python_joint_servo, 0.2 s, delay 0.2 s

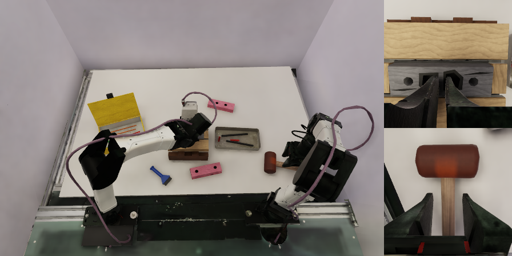R joints -30 87 56 -64 2 72, 198 -391 67, -9 2 -100, 97 -21 -9, 45. L joints -55 104 73 -27 -36 -43, 310 8 99, 73 -1 -69, -2 -100 0, 12. Camera -177 -4 944, 52 0 -85, -1 -100 0
right.servo_j([-0.530, 1.513, 0.974, -1.117, 0.036, 1.250])
right.gripper.move(0.045)
left.servo_j([-0.953, 1.807, 1.267, -0.463, -0.622, -0.749])
left.gripper.move(0.012)

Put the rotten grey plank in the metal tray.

right.gripper.move(0.046)
left.servo_j([-1.021, 1.747, 1.107, -0.226, -0.787, -0.701])
left.gripper.move(0.000)
